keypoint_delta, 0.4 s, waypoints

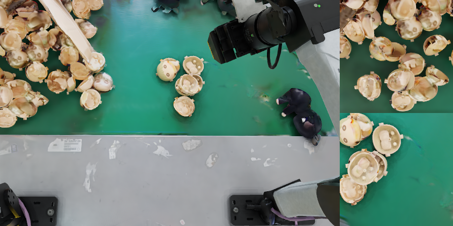R 166 598 324, -15 93 34, 91 0 42, 75. L -358 548 280, -1 88 47, 100 0 2, 94. Camera 849, 6 96 28, 100 -6 0

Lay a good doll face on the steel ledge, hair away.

R456510516497501483486502503
